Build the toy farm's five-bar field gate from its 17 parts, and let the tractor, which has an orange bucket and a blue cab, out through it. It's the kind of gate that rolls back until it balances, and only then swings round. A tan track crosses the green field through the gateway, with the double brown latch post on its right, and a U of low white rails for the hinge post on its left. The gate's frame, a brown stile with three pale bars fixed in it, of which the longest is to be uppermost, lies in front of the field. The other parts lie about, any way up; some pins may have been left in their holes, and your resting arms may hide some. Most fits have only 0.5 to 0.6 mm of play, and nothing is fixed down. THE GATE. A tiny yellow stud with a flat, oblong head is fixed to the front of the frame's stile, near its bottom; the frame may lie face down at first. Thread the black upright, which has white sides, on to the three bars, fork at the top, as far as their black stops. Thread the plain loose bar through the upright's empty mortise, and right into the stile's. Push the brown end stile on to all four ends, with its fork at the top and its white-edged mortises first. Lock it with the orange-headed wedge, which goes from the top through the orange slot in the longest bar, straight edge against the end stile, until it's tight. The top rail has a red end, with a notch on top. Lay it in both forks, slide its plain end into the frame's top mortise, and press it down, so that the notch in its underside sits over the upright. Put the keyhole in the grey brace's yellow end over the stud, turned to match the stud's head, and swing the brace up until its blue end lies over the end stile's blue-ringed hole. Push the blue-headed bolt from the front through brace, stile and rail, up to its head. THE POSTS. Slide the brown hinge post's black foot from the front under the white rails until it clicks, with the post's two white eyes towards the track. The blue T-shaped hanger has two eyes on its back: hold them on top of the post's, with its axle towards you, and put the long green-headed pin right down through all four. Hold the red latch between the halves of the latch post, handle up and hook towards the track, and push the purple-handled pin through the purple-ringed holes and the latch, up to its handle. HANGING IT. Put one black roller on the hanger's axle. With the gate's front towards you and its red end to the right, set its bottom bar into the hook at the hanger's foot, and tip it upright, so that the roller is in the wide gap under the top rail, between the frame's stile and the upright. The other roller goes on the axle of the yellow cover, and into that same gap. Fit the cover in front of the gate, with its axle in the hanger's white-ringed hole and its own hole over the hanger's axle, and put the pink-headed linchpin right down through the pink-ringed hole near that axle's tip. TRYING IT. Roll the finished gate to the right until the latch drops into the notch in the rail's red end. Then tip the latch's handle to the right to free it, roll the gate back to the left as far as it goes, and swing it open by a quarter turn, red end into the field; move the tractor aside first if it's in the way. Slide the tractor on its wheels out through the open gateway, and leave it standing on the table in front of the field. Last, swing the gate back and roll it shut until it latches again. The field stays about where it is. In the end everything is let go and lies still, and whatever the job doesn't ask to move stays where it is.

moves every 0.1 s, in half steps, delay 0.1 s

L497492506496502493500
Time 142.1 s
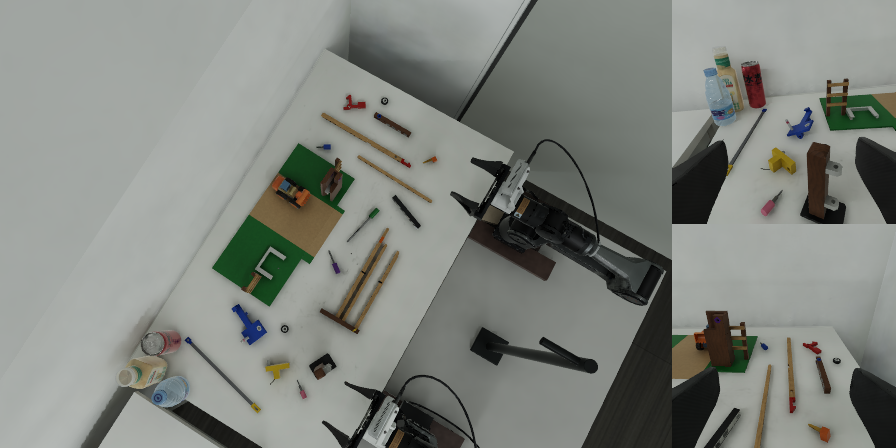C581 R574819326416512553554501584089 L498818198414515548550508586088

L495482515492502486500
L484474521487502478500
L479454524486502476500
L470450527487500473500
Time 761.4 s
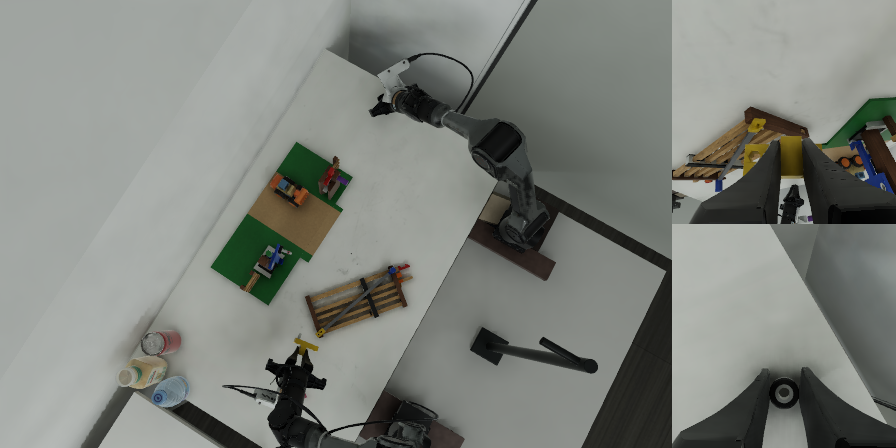C581 R532862392476587543586498551019 L479846223509579560409482538013

L528488504489546525490
L525490504490546527490
L524492502490546527490
L523494500490546527490
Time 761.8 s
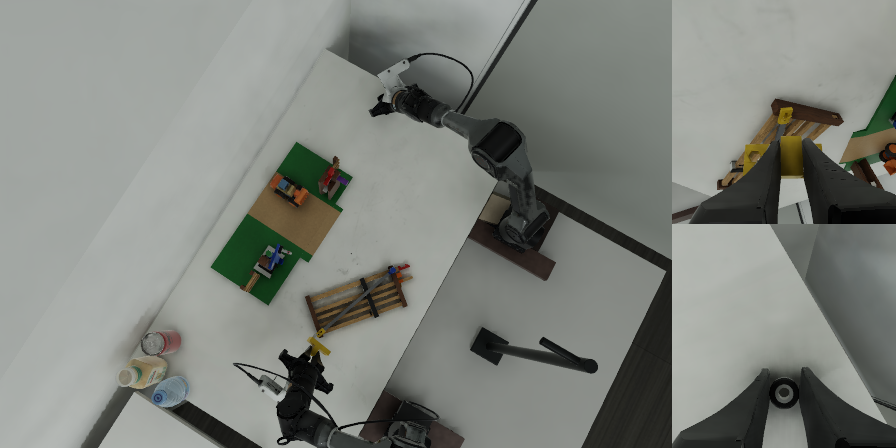C581 R532862392476587543586498551019 L485845223514584553422476558013

L522498498489546525490
L523502496488546523490
L522502494488546523490
L521504492488546523490
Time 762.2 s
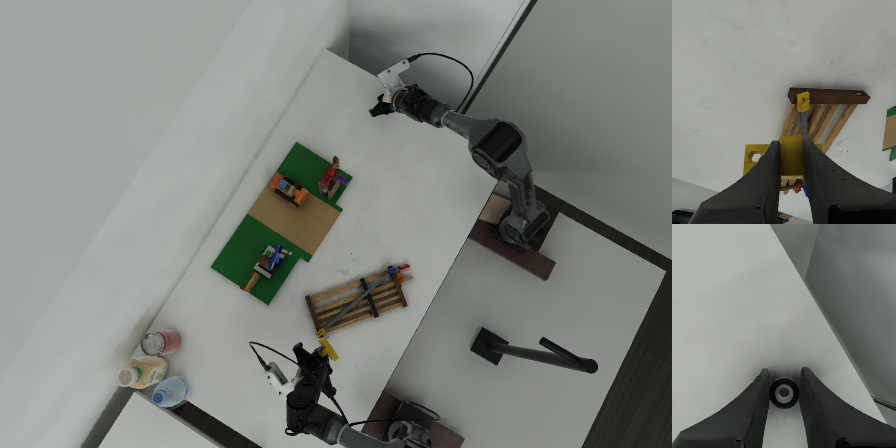C581 R532862392476587543586498551019 L491843222516589542446472580013

L518504492491546524490
L516506491491546524490
L514506489491548524490
L512506488488548523490
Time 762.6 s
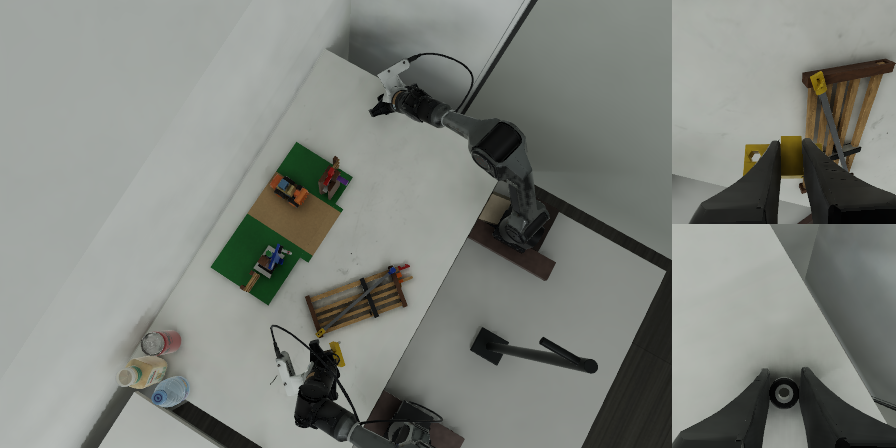C581 R532862392476587543586498551019 L496842221516593533471472592013

L509504488488548523490
L506504487488548523490
L505506488489548525490
L502506487489550525490
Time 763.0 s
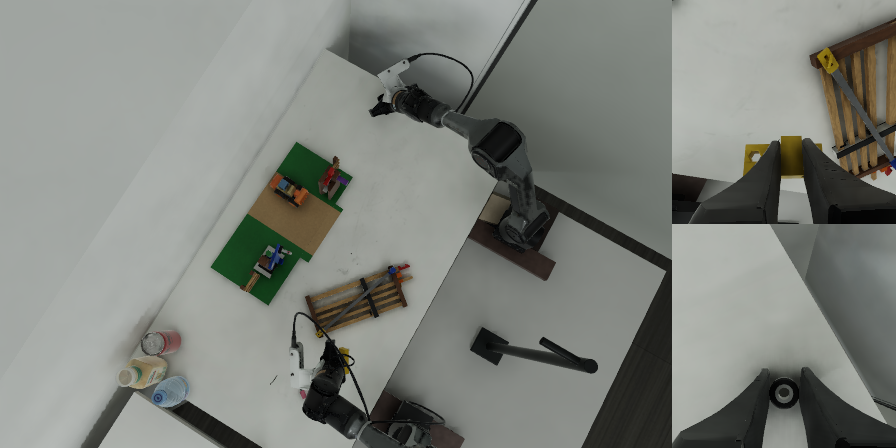C581 R532862392476587543586498551019 L500841218514596524499476597013

L500506488488550523490
L496504489488550523490
L494504490490550522490
L491504489491550524490
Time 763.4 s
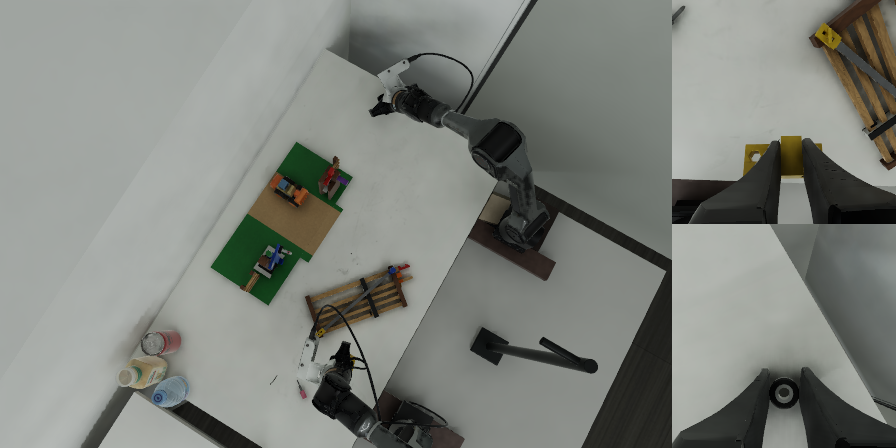C581 R532862392476587543586498551019 L503841216510598515527483595013

L491504489489552525490
L488504488489552525490
L485504490488552523490
L483502491488552523490
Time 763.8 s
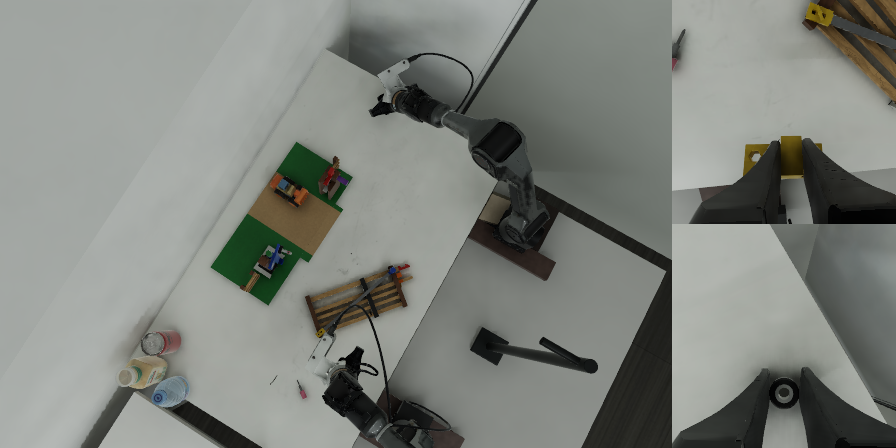C581 R532862392476587543586498551019 L505840213504600507553492585013

L482500492486552524490
L480500493487552526490
L478500494487552526490
L476498498488552523490
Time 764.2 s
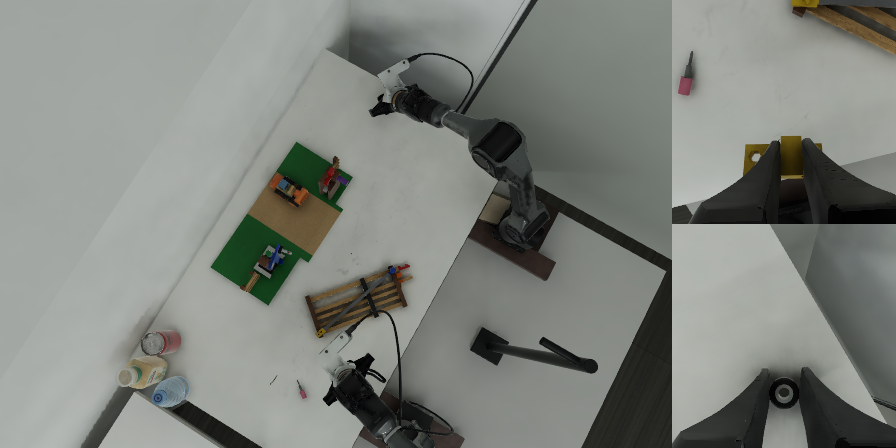C581 R532862392476587543586498551019 L505839211496600501573502568013

L474498499488554523490
L473496502487554526490
L472496503487554526490
L469494507488554528490
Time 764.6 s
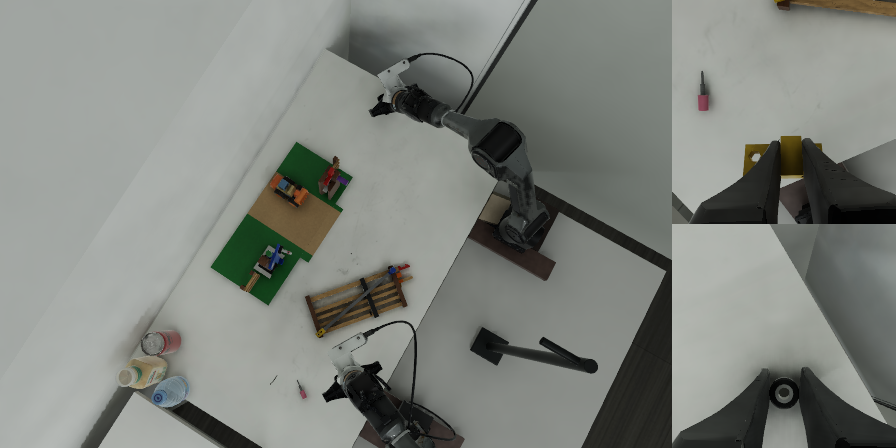C581 R532862392476587543586498551019 L506838209487599497588513546013

L467492510488554528490
L468492512487554526490
L466490513487556526490
L467490515487556526490
